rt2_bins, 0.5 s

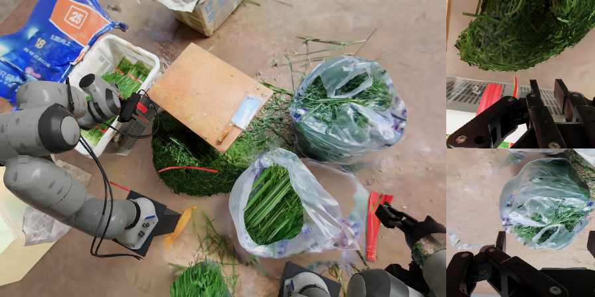R 344 -446 788, 48 -1 -88, 0 100 -1, 88. L 419 634 422, -1 0 -100, -100 2 1, 22. Camera 213 -133 1444, 19 25 -95, 37 -91 -17

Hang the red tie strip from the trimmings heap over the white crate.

0 128 128 128 128 128 128 0 108 79 116 128 127 149 192
